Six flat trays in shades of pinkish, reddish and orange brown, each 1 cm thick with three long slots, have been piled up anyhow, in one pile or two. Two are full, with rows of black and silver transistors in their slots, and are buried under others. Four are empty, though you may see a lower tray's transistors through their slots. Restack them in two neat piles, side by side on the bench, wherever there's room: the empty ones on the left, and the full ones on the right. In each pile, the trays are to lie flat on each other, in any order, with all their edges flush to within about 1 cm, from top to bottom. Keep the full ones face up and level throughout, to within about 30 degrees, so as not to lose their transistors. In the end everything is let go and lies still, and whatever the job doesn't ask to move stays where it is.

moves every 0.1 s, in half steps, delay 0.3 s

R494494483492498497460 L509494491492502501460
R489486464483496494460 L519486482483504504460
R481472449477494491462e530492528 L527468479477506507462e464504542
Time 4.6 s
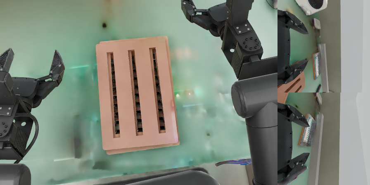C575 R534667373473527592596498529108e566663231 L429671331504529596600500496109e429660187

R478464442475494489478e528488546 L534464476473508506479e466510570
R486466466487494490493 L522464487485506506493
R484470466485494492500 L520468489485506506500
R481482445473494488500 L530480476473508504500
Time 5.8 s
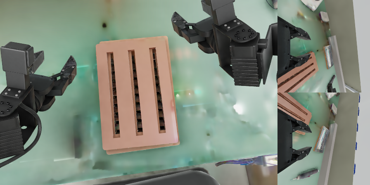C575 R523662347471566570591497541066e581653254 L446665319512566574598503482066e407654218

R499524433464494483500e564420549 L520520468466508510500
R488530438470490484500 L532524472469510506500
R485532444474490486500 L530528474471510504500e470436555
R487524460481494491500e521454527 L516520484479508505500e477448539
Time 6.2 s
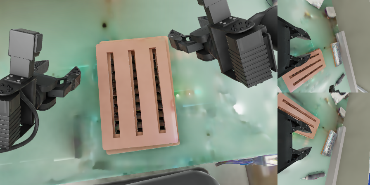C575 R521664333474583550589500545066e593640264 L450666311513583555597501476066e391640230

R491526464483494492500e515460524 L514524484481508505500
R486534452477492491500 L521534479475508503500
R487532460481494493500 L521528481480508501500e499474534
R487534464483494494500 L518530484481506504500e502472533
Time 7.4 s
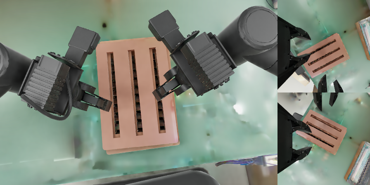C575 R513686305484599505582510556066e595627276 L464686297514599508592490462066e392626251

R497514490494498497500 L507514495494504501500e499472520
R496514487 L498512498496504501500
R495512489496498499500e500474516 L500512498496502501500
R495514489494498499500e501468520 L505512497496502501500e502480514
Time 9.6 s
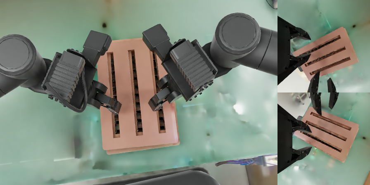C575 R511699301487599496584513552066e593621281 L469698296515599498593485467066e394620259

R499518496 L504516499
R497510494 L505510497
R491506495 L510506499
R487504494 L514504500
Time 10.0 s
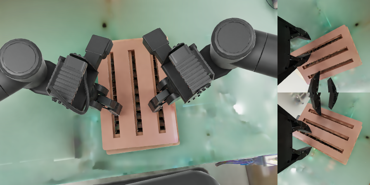C575 R511703301488599497584512552066e592621282 L469703296515599499593486467066e395621259

R479500489498498502500 L525500495
R474498486497498504500 L529498492498502498500
R476498487497498504500 L528498488
R472494484497498506500 L532494488497502494500
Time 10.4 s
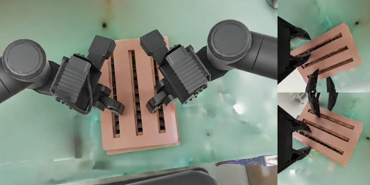C575 R509704300487599496584513553066e591622282 L471703297514599499593486467066e396622260

R468492484495498507500 L536490487497502492500
R470490484495498507500 L536490487497502492500
R472478484497498508500 L534478486497504492500
R472466486497496508506 L534464486497504492500
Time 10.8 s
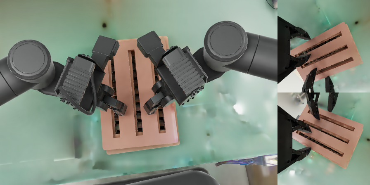C575 R508704300488599496584512553069e590622282 L471703297513599499593488467068e397622260

R471470488497496508500 L534468490497504490500
R471478490499498508500 L533478492499502490500
R471484488497498508500 L534484490497502490500
R471486488497498508500 L536484491497502490500
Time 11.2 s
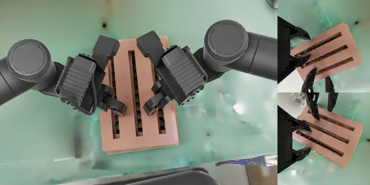C575 R508702300488599496584512553069e590622283 L471701296512599499593488466068e397622260

R471486488497498508500 L534486490497504490500
R471486488497496508500 L533486492497504490500
R471486488497496508500 L533486492497502490500
R471486488497498508500 L533484494499502492500
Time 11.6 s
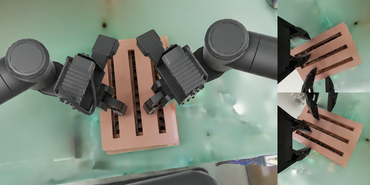C575 R508701300488599496584512553069e590622283 L471701296513599499593488466068e397621260

R471486488497498508500 L533484494499502492500
R471486488497498508500 L533486492497502490500
R471486488497496508500 L533486492497502490500
R456482484499496508500 L520480489497502492500
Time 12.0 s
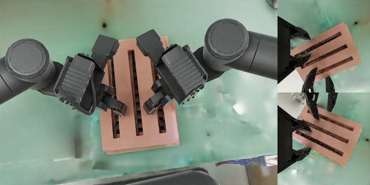C575 R508701300488599496584512553069e590622283 L471701296512599499593488466068e396621260

R440478478499496508500 L506476483499502492500
R419476469499496510500 L483474477499502492500
R406476465499496510500 L467476473499502490500
R425480470497496510500 L489482480497502490500
R426484468497494510500e461494521 L489484478497502492500
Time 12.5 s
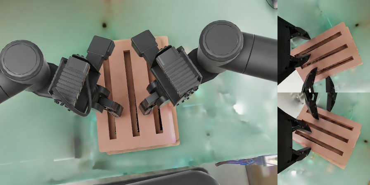C575 R503700299488599497584511553069e587623284 L466699294512599499594488467068e393620257

R414484468499496508500e448492525 L477482475497502490500
R404480465499494510500 L467484473499502490500
R406482463499494510500 L469486474499502490500
R404484463499496510500 L468486471497502490500
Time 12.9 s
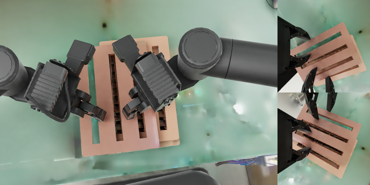C575 R491699295487599498584512553069e579624287 L455698291512599499594488468068e386617250

R404486465499496510500 L470486472497502490500
R406488463499496510500e433492517 L472488472498502488500
R406488463499496510500e431486517 L472488472498502488500
R408484465501494508500 L473486474497500490500
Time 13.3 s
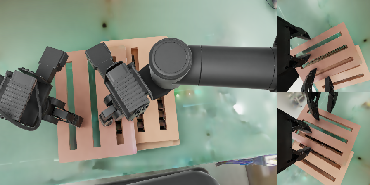C575 R477698292485599499583513554069e568625290 L441698287512599499594489468068e379613241

R406484465499496508500 L473488474497502490500
R404484465499496510500 L473490474498502488500
R406482465501496510500 L475488474500500488500
R410500466499496510500e432490499 L481504475500502488500
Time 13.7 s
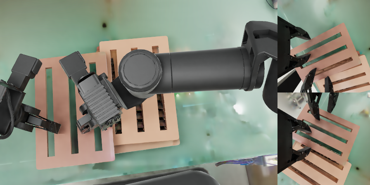C575 R463699287484599500583513554069e556624291 L427698283512599499594488468068e374609232

R416516464499496510500e434494495 L489520478498502488500
R425516470499496508500 L499524480498502486500
R441502474499498508500 L516512484498500486500
R455508478497498510500 L532514490498500488500
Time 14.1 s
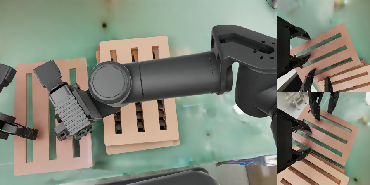C575 R450702283483598501582514555069e544625291 L414701280512599500594489469068e371605224

R460516480497498510500 L539522497498502488500
R463516479497498508500 L541524494498502486500
R465510477497496508500 L543518496498502486500
R465504479497496508500 L543512496498502486500
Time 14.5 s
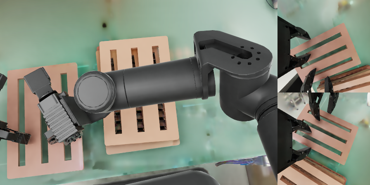C575 R445707282482598502582514555069e538626289 L409706278512599500595489469068e370605222

R466500479497498508500 L547510498498502486500
R469498478495498507500 L549508499500502486500
R468496480495498507500 L551508499500502486500
R468496480495498507500 L549508499500502488500
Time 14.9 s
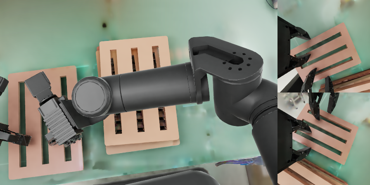C575 R444711282482598503582514555069e537629287 L407711277512599500594488469068e370606222

R468494480497498508500 L551508499498502488500
R466488481497498508500 L548502501498502486500
R466484481495498507500 L548496501500502486500
R466480483495498507500 L548494501500502488500
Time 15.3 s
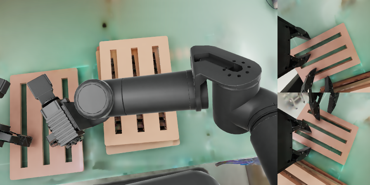C575 R444714281481598503582514555069e537632285 L408713277512599500594488469068e371607222

R466480483495496507500 L548492501498502488500
R468480482497496508500 L549492499498502486500
R468480484497498506500 L550492501500502486500
R468480484497498506500 L550492501500502486500
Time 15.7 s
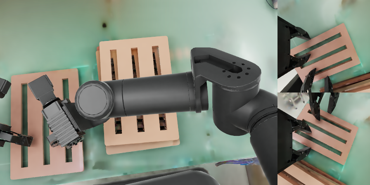C575 R444715281481598502582515555069e537632284 L407714277512599500594488469068e371608222

R468480484497498506500 L550492501500502486500
R468480484497498506500 L550492501500502486500
R468484482497496508500 L549498499500500488500
R466490481497494510500 L549504497498498488500
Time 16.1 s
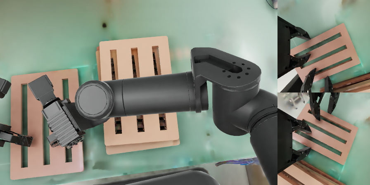C575 R444715281481598502582515555069e537633284 L407714277512599500594488469068e371608222

R474496484497494508500 L541506495498500488500
R482498487497498506500 L535506497497500490500
R497498495498500502500 L513502496499500494500
R510500503 L491498495498500498500
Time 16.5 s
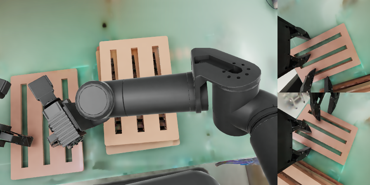C575 R444716282480598502581515557069e537633284 L407715277512599500595488470068e371608222

R510488503 L489486494
R510478503 L490478497
R506464503 L500466502
R505456505500502498514 L505456505
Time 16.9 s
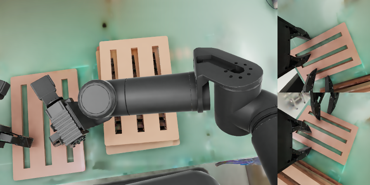C575 R445716282479598501581516556066e538633285 L406715276514599499595487471066e371607222

R521442511 L522444513
R535434513498500500496 L538436517
R552450521498502500490 L553448525
R559466524500502500490 L561466528502504500500
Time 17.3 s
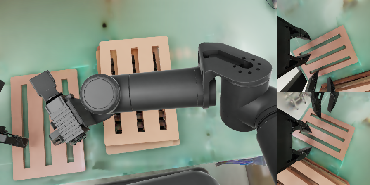C575 R448707282481598501581515556075e543631287 L408707276514599499595487471066e370605222

R564476521 L561476524
R564484521498502498500e558466518 L562488521
R568494521e558464516 L565498525500502498500
R569500528 L567502523
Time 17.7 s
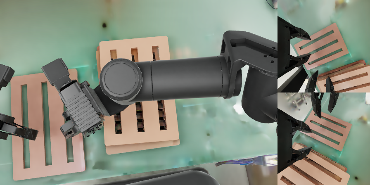C575 R459699286481598500582516555066e553627290 L419698280513599499594487470066e372606227

R570502522498502498500 L565500525500504500500
R570500520 L567500523
R568498521498502498500 L567500523
R568498521 L565500523
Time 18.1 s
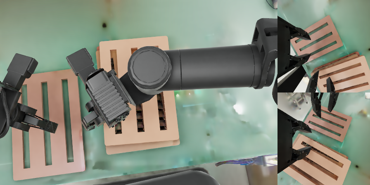C575 R473699290482598499583515554065e566622291 L432698285513599499594487468066e376610236

R568498521498502498500 L567500525498502498500
R567498523e549474495 L567502523
R565498523498502498500e549474493 L565502525500502500500
R570502522 L565502523
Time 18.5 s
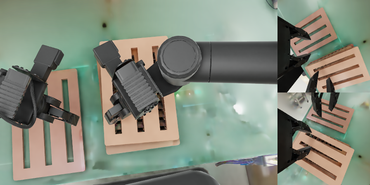C575 R487699294484599498584514553065e577619290 L446698290514599499593487467066e381614245

R562502519498502498500 L562502521500504500500
R539500513 L539502513
R531500510 L531502512
R531502510 L531504512
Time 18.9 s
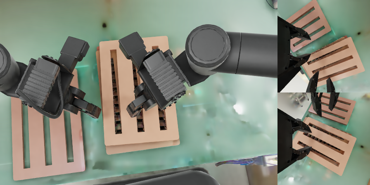C575 R501699298486599497585514552065e586615288 L459698295514599499593487465066e388617253

R533502513498502498500 L533502511
R525500509 L525502509
R521500509 L519502509
R517502506 L516502504
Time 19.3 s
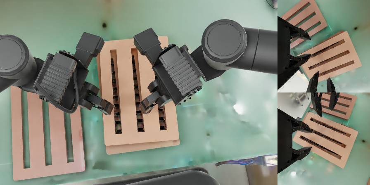C575 R507699300486599497585513551065e591614286 L465699297514599499593487465066e393619258

R513504506 L514504504
R513504506 L515504506
R513504506 L515504506500502500500
R513504506 L513504506
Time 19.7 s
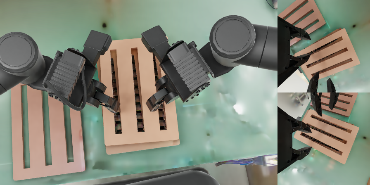C575 R510700301486599497585513551065e593613285 L468699298514599499593487465066e396620260

R508502503 L506504503
hold
hold
hold
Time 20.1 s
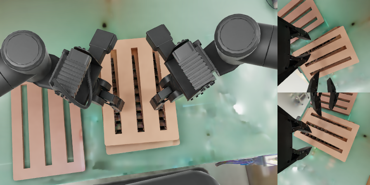C575 R513700302487599497585513551065e594612284 L470700299514599499592487464066e397620261

R502514502 L500514500498498500500
R503530505498498502500 L498528500
R502532500 L498530498
R501526496 L501526496
R497516494 L503516496
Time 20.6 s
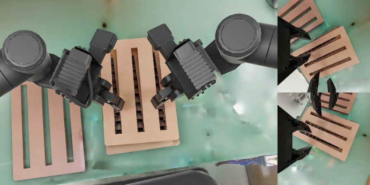C575 R513703304485599497585514551065e594613284 L470702300514599499593487465066e398621261

R497510495 L505510497
R490506497 L510504499
R486504496 L514504498
R475500491 L527500494500500498500
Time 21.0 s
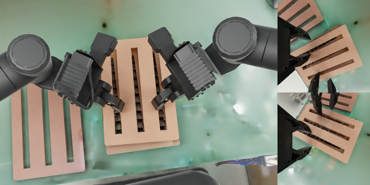C575 R513706303486599496585514551065e593615284 L470706300514599498593487465066e399623261

R468496486500498500500 L538496489499502496500
R472496484 L534492488
R470494482 L538490487497502494500
R472478484497498506500 L536476487497502492500
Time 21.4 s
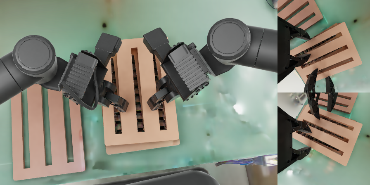C575 R510706303487599497585513551066e591615285 L472706300513599499593488465066e400623262

R472462484497496508500 L534460488499502492500
R458460484499496508500 L520458487499502492500
R444466484501496508500 L504466486499502492500
R421474475501496510500 L481474477499502492500
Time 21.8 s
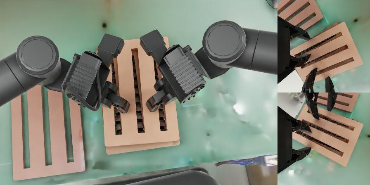C575 R510705302489599497585511551067e590616286 L473704299511599499593489465068e400623262

R407476471501496510500 L467476473499502490500
R431480474499496508500 L491482481497502490500
R431484472499496508500e465520507 L491484479497502492500
R417484469499496508500e453524508 L476484470497500490500
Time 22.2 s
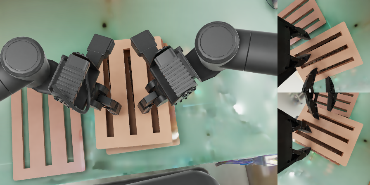C575 R501702300488599499585511552067e586616288 L464701296511599499593489465068e394620258

R408484465499496510500 L466486471499500490500
R410484466499496510500 L470486472499500492500
R408486465499496510500 L468486471499500492500
R410486466499496510500 L470488472499502490500
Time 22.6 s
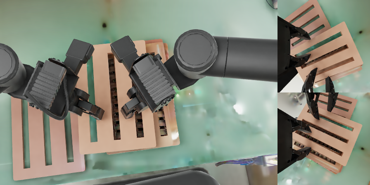C575 R491701296487599499584512553067e578620289 L454701292512599499593488466068e387618251

R412486466499496508500 L472488472497502490500
R408488465501496508500 L470488472497500490500
R412488464501496508500 L474488472499500490500
R412486462499496508500e436498507 L474488472499502490500
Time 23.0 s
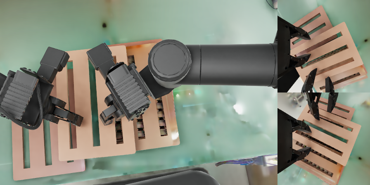C575 R477701292485599500584513553067e568623291 L440701288512599499594489467068e379614242

R410486464499496510500e432494507 L471488474499502490500
R412484466499496510500 L475488476499500490500
R412492466499496508500 L477496477499500490500
R412498466501496508500 L479502475499500490500
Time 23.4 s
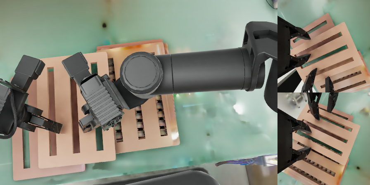C575 R464701288483599501583513554067e556624291 L427701284512599500594489468068e374610233

R418500465501496510500 L485504476497500490500
R440494470497496510500 L506500483498502488500
R451500475497496508500 L518506488500502488500
R451506477497498508500 L521510491500502488500
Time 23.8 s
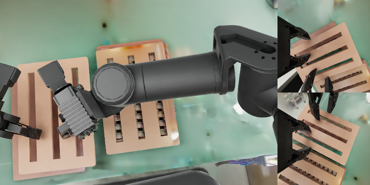C575 R452703284482598503582513555067e546625291 L415703280511599500594489469068e371607225

R453506473497496508500 L524512489498502488500
R457502476499496508500 L527508494500500488500
R459498478499498508500 L531506496500500488500
R465492477497498508500 L537500497500502488500
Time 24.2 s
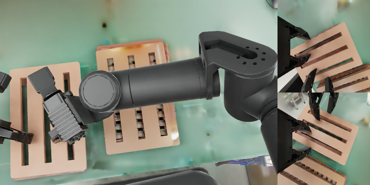C575 R447706283482598502582514555067e540627289 L410706278512599500594489469068e370606222

R470492480497498508500 L541500497500502488500
R470496482497496508500 L541504497500502488500
R468498480497496508500 L541508497498502488500
R468498480497498508500 L541508497498500488500
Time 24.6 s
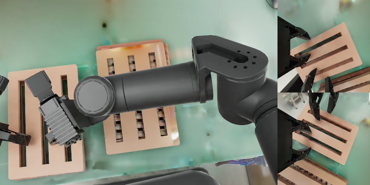C575 R445708282482598503582513555067e538627288 L408708277512599500594489469068e370606222

R470496480497498508500 L542506500500500488500
R470490482497498508500 L544500500500502488500
R472486482497496508500 L544494502500502488500
R472484482497496508500 L544492502500502488500
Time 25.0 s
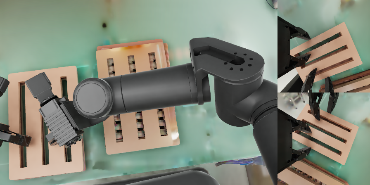C575 R445711282482598503582513555067e537628287 L408711277512599500595489469068e370606222

R472484482497498508500 L544494502500502488500
R472482482497498508500 L544494502500502488500
R472482482497498508500 L544492502500502488500
R472484482497498508500 L544492502500502488500
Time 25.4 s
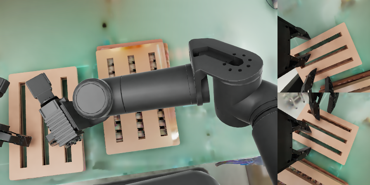C575 R444711282482598503582514555067e537629287 L408711277512599500595489469068e371607222

R472484482497498508500 L544492500500502488500
R468492482497496508500 L544504502500500488500
R464502483497494508500 L544514502500500488500
R472504482495496507500 L536512499499500490500
R480500483495500505500 L531506498499500490500
R495496495 L510500499499500492500
R512500502497500504500 L490496497499500496500
R514488502498500502507 L488486496
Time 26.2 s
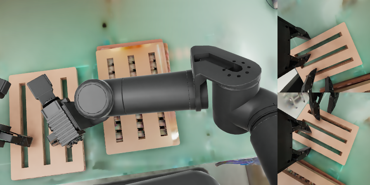C575 R444714282481598503581514556068e537632285 L407714277512599500595489470068e371607222

R510480501 L488478496
R510466501 L506466503
R517458506500500500514 L519458509
R537458513 L538458515
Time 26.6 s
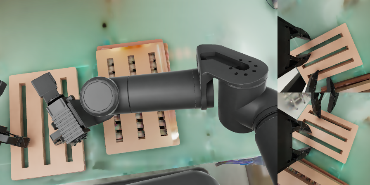C575 R446712282480598501581516556066e541631286 L405712276514599499595487470066e370606221

R552460517498500498496 L554460519
R546472514498500498490 L550472517
R548478517500500500490 L550480517
R563484515 L560484518
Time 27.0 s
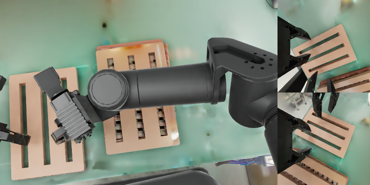C575 R453705283481598500581516556075e547630288 L412704277514599499595487471066e371606223

R572484522500500498500e562468517 L572484520
R545488514e536468515 L547490512
R546492518501500496500 L547494512
R561496514 L558496516
